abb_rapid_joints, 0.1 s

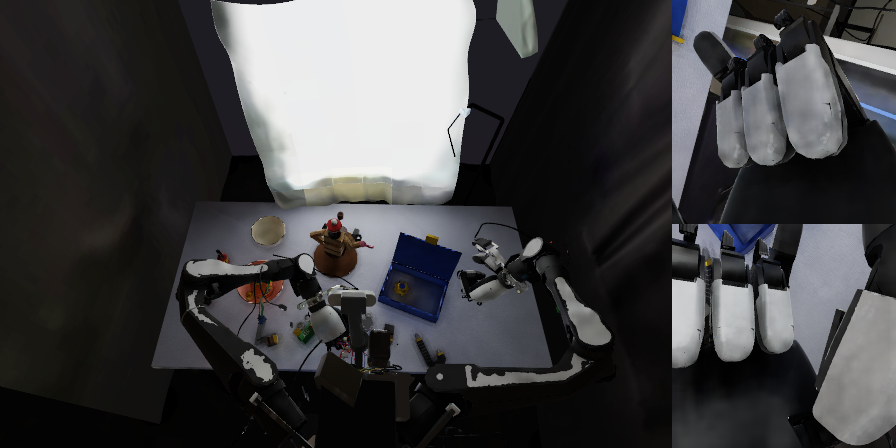R joints -31 -34 78 -127 83 -89, 381 -346 166, 68 -1 -74, 62 -53 58, 46, tips 33 109 76, 35 38 82, 22 77 10, 38 76 -3, 52 74 -17. L joints 32 -73 62 118 -78 48, 218 12 79, 2 -15 -99, -94 -33 3, 32, tips 32 -97 74, 33 -39 77, 21 -71 12, 36 -70 -1, 51 -70 -13. Camera -127 9 1200, 53 3 -85, 4 -100 -2
T_ROB_R: MoveAbsJ [-31.4,-34.4,77.8,-126.9,82.7,-89.3], vmax, fine, tool0;
T_ROB_R: g_MoveTo 45.7;
T_ROB_R: Set_thumb [32.9,108.7,75.6];
T_ROB_R: Set_index [34.9,38.0,81.5];
T_ROB_R: Set_middle [22.3,77.3,9.7];
T_ROB_R: Set_ring [38.3,75.8,-3.0];
T_ROB_R: Set_little [51.8,74.1,-17.4];
T_ROB_L: MoveAbsJ [32.2,-73.0,61.6,117.9,-78.2,48.5], vmax, fine, tool0;
T_ROB_L: g_MoveTo 32.4;
T_ROB_L: Set_thumb [32.5,-96.9,74.2];
T_ROB_L: Set_index [33.2,-39.0,76.9];
T_ROB_L: Set_middle [21.3,-70.9,11.7];
T_ROB_L: Set_ring [35.6,-69.9,-0.6];
T_ROB_L: Set_little [51.1,-69.6,-12.6];

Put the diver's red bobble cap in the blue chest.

T_ROB_R: MoveAbsJ [-24.2,-32.9,69.8,-129.3,83.1,-78.7], vmax, fine, tool0;
T_ROB_R: g_MoveTo 42.4;
T_ROB_R: Set_thumb [32.8,109.1,75.6];
T_ROB_R: Set_index [34.9,37.5,81.6];
T_ROB_L: MoveAbsJ [32.6,-68.7,59.3,114.7,-74.5,46.6], vmax, fine, tool0;
T_ROB_L: g_MoveTo 37.8;
T_ROB_L: Set_thumb [32.5,-96.8,74.2];
T_ROB_L: Set_index [33.3,-39.7,76.6];
